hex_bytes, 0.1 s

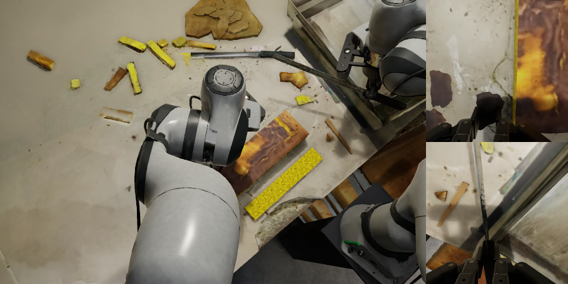R 443 806 403, 27 96 -10, 37 0 93, 17. L 19 844 278, 0 100 1, 64 1 -76, 25. Camera 943, 0 95 31, 100 0 0

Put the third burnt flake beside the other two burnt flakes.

800800800800800800FFF7E47497FF800800800BA7
